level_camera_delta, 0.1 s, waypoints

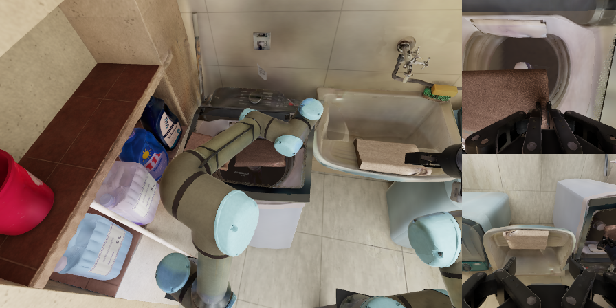R 439 613 335, 9 87 49, -98 -1 21, 88. L 114 905 592, -20 97 15, 98 21 -6, 10. Camera 1047, -11 83 55, 99 13 0

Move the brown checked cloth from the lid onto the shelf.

L499496500501499500491
